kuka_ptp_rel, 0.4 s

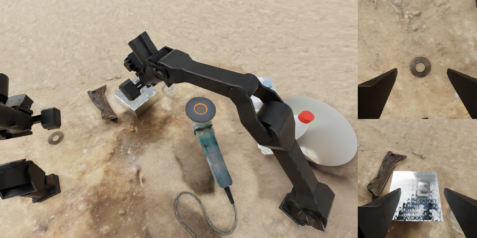R joints 6 141 126 -29 0 0, 377 142 116, 42 58 -69, 81 -58 0, 74. L joints 76 59 33 -51 0 0, 176 447 66, 22 8 -97, 33 -94 0, 86. Camera -36 -37 559, 51 4 -86, 7 -100 0

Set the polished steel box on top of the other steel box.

R: PTP_REL {A1 -0.15, A2 5.23, A3 5.22, A4 -0.17, A5 0.11, A6 -0.35}
R: GRIP(58.3)
L: GRIP(85.8)
